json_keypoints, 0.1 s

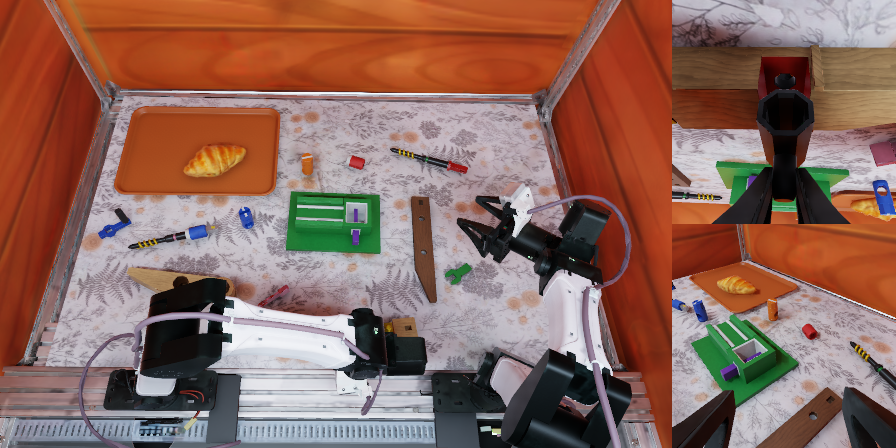R 288 -265 211, 64 73 -24, 75 -66 0, 60. L 105 -37 82, 50 7 -86, -13 99 1, 11. Camera -146 5 957, 48 -2 -88, 0 -100 3
{"right": {"points": [210.6, -352.5, 240.2, 257.5, -238.6, 211.1, 317.8, -292.0, 210.7]}, "left": {"points": [44.9, -45.2, 185.2, 102.8, -21.1, 81.8, 106.8, -52.0, 81.5]}}

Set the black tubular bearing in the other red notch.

{"right": {"points": [210.5, -352.3, 240.4, 257.6, -238.6, 211.2, 317.5, -291.6, 210.9]}, "left": {"points": [43.9, -45.6, 182.6, 102.8, -27.3, 79.1, 105.3, -47.2, 79.0]}}
